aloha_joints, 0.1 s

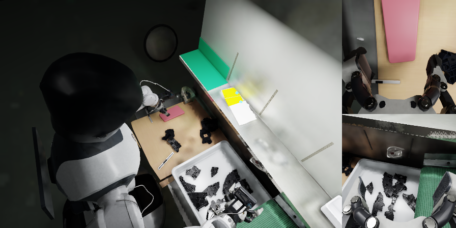R joints -85 -74 122 -127 -48 -27 61, 460 -356 345, 93 24 -26, 26 -97 2, 120. L joints 88 -76 -96 -110 73 1 -77, 406 334 93, 47 2 -88, 3 -100 0, 97. Camera 119 -349 1156, 24 50 -83, 90 -44 0
[1.530, -1.330, -1.672, -1.928, 1.282, 0.012, -1.349, 0.81, -1.488, -1.298, 2.129, -2.210, -0.845, -0.464, 1.057, 1.00]

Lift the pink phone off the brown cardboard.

[1.516, -1.338, -1.649, -1.894, 1.307, 0.045, -1.369, 0.81, -1.488, -1.298, 2.129, -2.210, -0.845, -0.464, 1.057, 1.00]
